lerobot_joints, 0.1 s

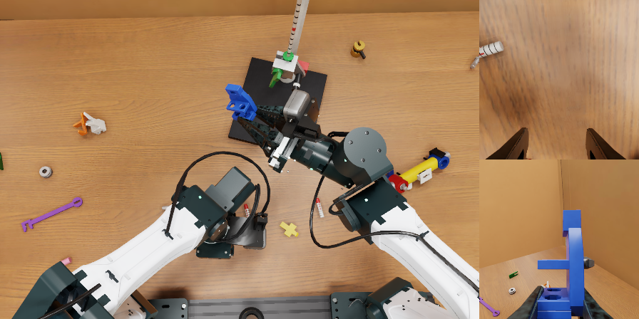R joints 30 72 42 33 -31 5, 306 20 342, 50 86 6, 86 -50 -5, 25. L joints -44 82 46 -51 8 51, 149 71 72, -7 -14 -99, -99 8 6, 40. Camera 34 43 928, 32 -1 -95, -3 -100 0
{"right_j1.pos": 30.1, "right_j2.pos": 71.6, "right_j3.pos": 41.9, "right_j4.pos": 33.4, "right_j5.pos": -30.7, "right_j6.pos": 5.0, "right_grip.pos": 26, "left_j1.pos": -44.4, "left_j2.pos": 82.4, "left_j3.pos": 46.3, "left_j4.pos": -51.3, "left_j5.pos": 8.0, "left_j6.pos": 50.5, "left_grip.pos": 43}

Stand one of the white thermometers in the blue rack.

{"right_j1.pos": 30.0, "right_j2.pos": 71.9, "right_j3.pos": 41.7, "right_j4.pos": 33.9, "right_j5.pos": -30.9, "right_j6.pos": 5.0, "right_grip.pos": 0, "left_j1.pos": -49.0, "left_j2.pos": 84.3, "left_j3.pos": 47.9, "left_j4.pos": -51.2, "left_j5.pos": 0.8, "left_j6.pos": 57.8, "left_grip.pos": 43}
